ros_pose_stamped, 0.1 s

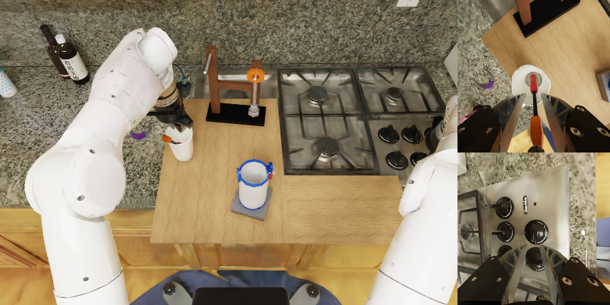R 555 -545 78, 29 -19 -94, -95 3 -30, 25. L 566 183 161, 13 -4 -99, -59 -81 -4, 27. Camera -3 -2 877, 57 4 -82, 3 -100 -3
right_pose: {position: {x: 0.5546, y: -0.5452, z: 0.0785}, orientation: {x: -0.676, y: 0.715, z: -0.173, w: 0.042}}
right_gripper: {position: 0.0245}
left_pose: {position: {x: 0.5659, y: 0.1834, z: 0.1611}, orientation: {x: -0.949, y: 0.310, z: -0.066, w: 0.001}}
left_gripper: {position: 0.0274}

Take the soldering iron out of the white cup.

right_pose: {position: {x: 0.5546, y: -0.5451, z: 0.0785}, orientation: {x: -0.676, y: 0.715, z: -0.172, w: 0.042}}
right_gripper: {position: 0.0250}
left_pose: {position: {x: 0.5683, y: 0.1852, z: 0.1569}, orientation: {x: -0.952, y: 0.300, z: -0.056, w: 0.003}}
left_gripper: {position: 0.0285}
